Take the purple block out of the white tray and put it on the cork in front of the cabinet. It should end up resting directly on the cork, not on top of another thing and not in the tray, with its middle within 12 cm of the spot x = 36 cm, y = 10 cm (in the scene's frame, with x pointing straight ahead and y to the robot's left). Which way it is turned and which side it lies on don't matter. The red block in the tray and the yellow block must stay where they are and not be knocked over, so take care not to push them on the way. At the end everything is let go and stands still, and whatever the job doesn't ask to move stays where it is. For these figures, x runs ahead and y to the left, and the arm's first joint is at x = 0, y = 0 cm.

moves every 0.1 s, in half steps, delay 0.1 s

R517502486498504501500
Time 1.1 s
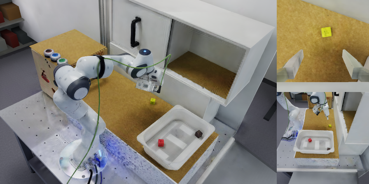C541 R536760562517597517590492457080e433681478

R535502470500510503500
R554502456498512504495
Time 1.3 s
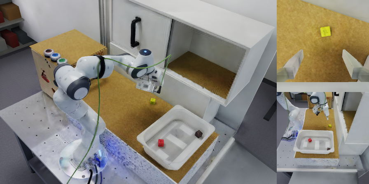C541 R538761560517597516589492455080e433681479

R557502456498512504495
R556502457497514505494
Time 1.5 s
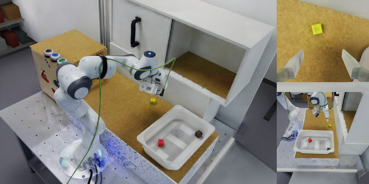C541 R544761555516598515587493451077e436680480

R554502456497514505500
R554502456495514504500
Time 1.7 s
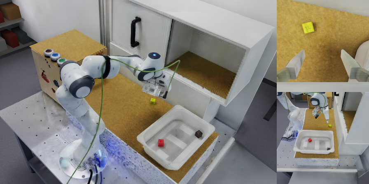C541 R549761551515598513584495446073e438680482

R556502457497512503500
R556502457498512504495
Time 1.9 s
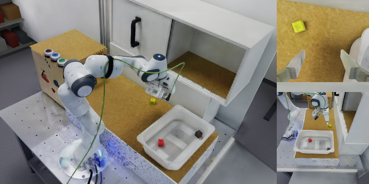C541 R555762546514598512581495442072e441679484

R556502454498514504495
R554502456498514504495
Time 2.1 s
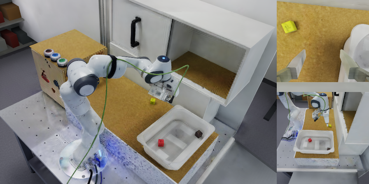C541 R561762541514599510578496438069e445679486

R554502459497514505500
R556502457498514507500
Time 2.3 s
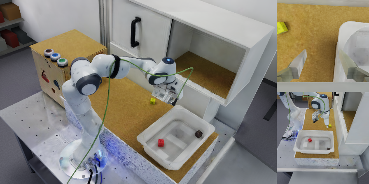C541 R566763537513599509575496434066e448679488

R557500456500514506500
R554502456498512504495
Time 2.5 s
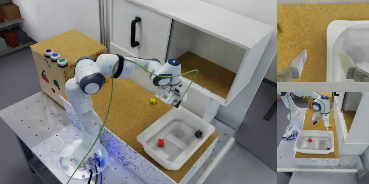C541 R574763531511599507571498429065e454679491

R553502457498512504495
R555502460498512504500
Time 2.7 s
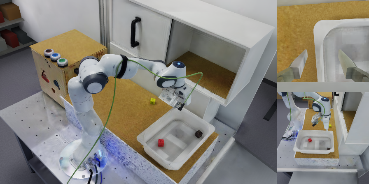C541 R577763527510599506568498427062e457680492

R557502456500514506500
R554502456497514505500
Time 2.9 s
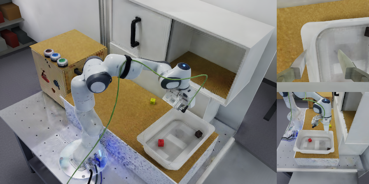C541 R583764523509599505564498424061e462681494

R556500457498514504500
R555500460498512504500
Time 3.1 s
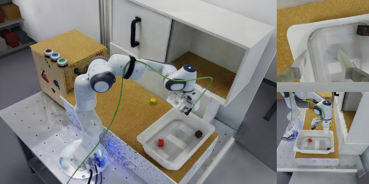C541 R589764518507600504560498420061e467682496

R556502457500514506500
R556504454498514507500
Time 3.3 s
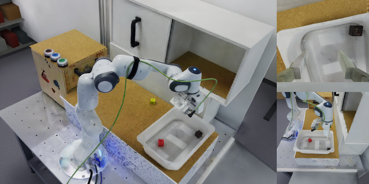C541 R594765513506600503556499417061e472684498

R557504456500514506500
R553506460498512504500
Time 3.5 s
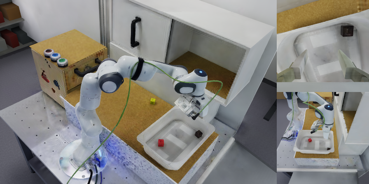C541 R600765508504600502552499414061e478686500

R546506465498510504500
R533506477500508503500
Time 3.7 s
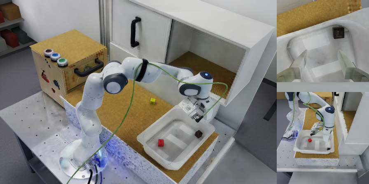C541 R605766504503600501548499412061e484689501

R527506482500506503500
R521506482500506503500
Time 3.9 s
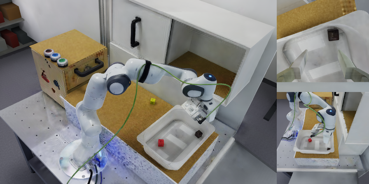C541 R608767502502600500546500411061e487691502

R521508485
R519508489500504500500
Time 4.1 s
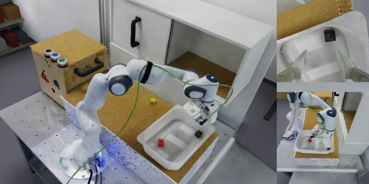C541 R611768500501600500544500410061e490693502

R512504492
R506504495500504500500
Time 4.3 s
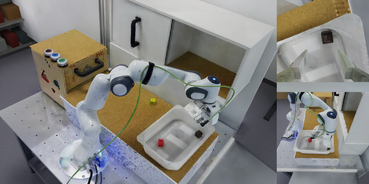C541 R612769499501600500543500410061e491694502

R506508495
R509512495500504503500
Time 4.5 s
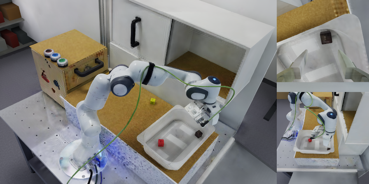C541 R612770498501600500542500409061e492694502

R512512495
R507508496
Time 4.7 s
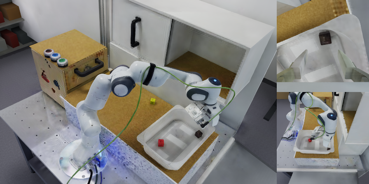C541 R613771498500600500541500409061e493695502

R503502497
hold
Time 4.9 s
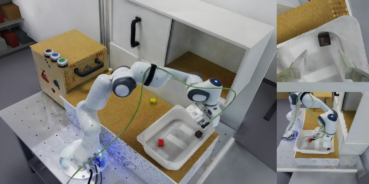C541 R613772498499600499540500409061e494696502

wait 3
R500522500
R497544500
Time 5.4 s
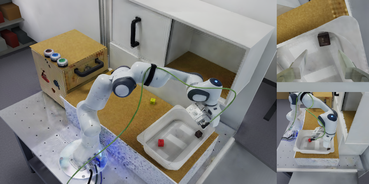C541 R613772498499600500541500409061e494696502

R500562500
R501556502
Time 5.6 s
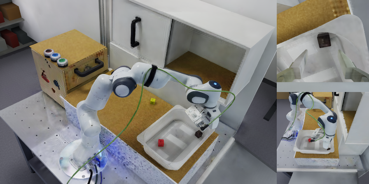C541 R613779497499600500540500409061e495696503

R501540502
R498530501
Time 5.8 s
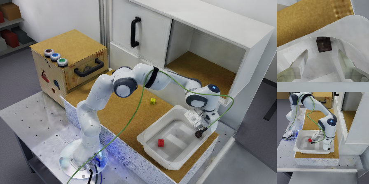C541 R613783497499600500541500409061e496697503

R500526500
R501524502
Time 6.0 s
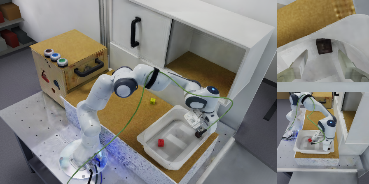C541 R613786497499600500540500409061e496697503

R501520502
R501514502
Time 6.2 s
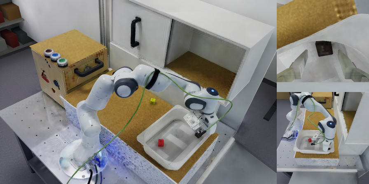C541 R613788497499600500541500409061e496698503

R501512502
R501514502
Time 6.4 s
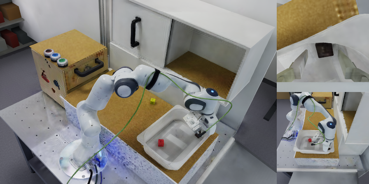C541 R613789497499600500540500409061e497698503

R501516502
R501514502
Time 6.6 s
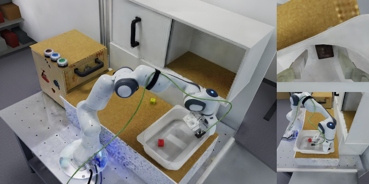C541 R613790497499600500540500409061e497698504

R501508502
hold
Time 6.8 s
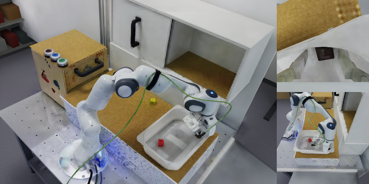C541 R613791497499600500541500409061e497698504

hold
hold
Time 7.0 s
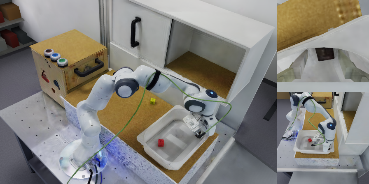C541 R613792497499600500541500409061e497698504

R500502500500502500460
R500502500500502500460
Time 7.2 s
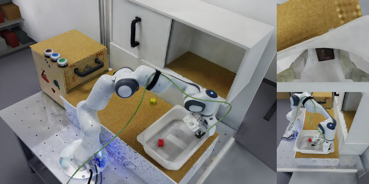C541 R613792498500600500540500409054e497698504

R500500500500500500460
R500500500500500500467
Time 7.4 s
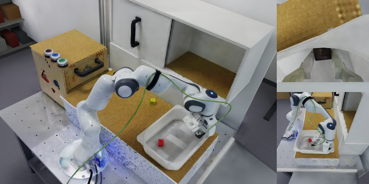C541 R613792497500600500540500408033e497698504

R500500500500500500468
R500500500500500500468
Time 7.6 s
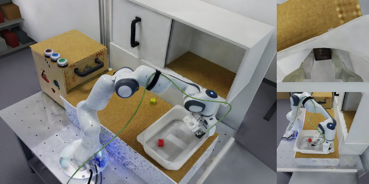C541 R613792497500600500540500408033e497698504

R500480500
R500462500
